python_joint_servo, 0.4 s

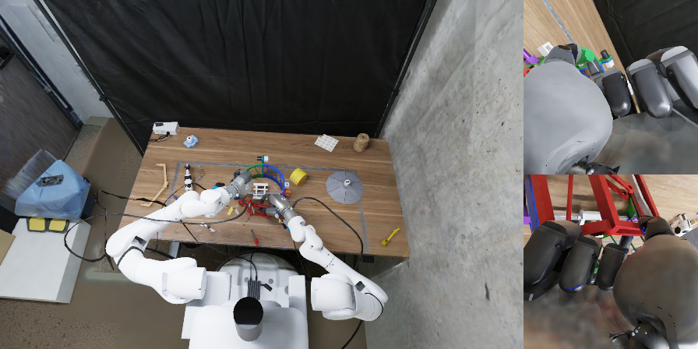R joints -59 -47 -35 -135 -20 -35 7, 444 10 134, 7 51 -86, -99 12 -1, 15, tips -69 -151 228, -67 -173 228, -31 -138 134, -12 -143 127, 7 -146 125. L joints 23 66 32 -145 70 -33 -43, 498 125 287, 75 44 -50, 51 -86 1, 11, tips -48 160 217, -49 181 218, -18 147 127, 0 153 117, 17 159 112. Camera -125 -11 1378, 51 2 -86, 5 -100 1
right.servo_j([-1.028, -0.818, -0.615, -2.354, -0.346, -0.602, 0.129])
right.gripper.move(0.015)
right.move_thumb(-0.069, -0.151, 0.228)
right.move_index(-0.067, -0.173, 0.228)
right.move_middle(-0.031, -0.138, 0.134)
right.move_ring(-0.012, -0.143, 0.127)
right.move_little(0.007, -0.146, 0.125)
left.servo_j([0.410, 1.143, 0.565, -2.523, 1.220, -0.580, -0.745])
left.gripper.move(0.011)
left.move_thumb(-0.048, 0.160, 0.217)
left.move_index(-0.049, 0.181, 0.218)
left.move_middle(-0.018, 0.147, 0.127)
left.move_ring(0.000, 0.153, 0.117)
left.move_little(0.017, 0.159, 0.112)

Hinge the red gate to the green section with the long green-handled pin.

right.gripper.move(0.000)
right.move_thumb(-0.069, -0.150, 0.228)
left.servo_j([0.427, 1.146, 0.570, -2.515, 1.242, -0.573, -0.730])
left.gripper.move(0.000)
